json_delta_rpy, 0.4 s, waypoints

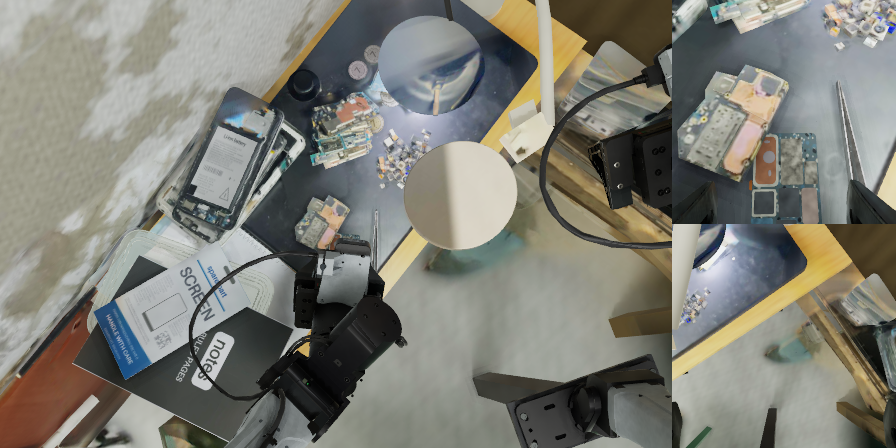R 278 -359 311, 48 -1 -87, 0 -100 1, 98. L 282 -48 56, 71 -30 -63, -40 -92 -2, 64. Camera 178 -8 960, 17 -6 -98, -31 -95 0

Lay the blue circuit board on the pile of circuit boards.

{"right": {"position": {"x": 0.0, "y": 0.0, "z": 0.1}}, "left": {"position": {"x": -0.4, "y": 3.3, "z": -39.7}, "rotation": {"roll": 0.3, "pitch": -0.2, "yaw": -0.1}}}
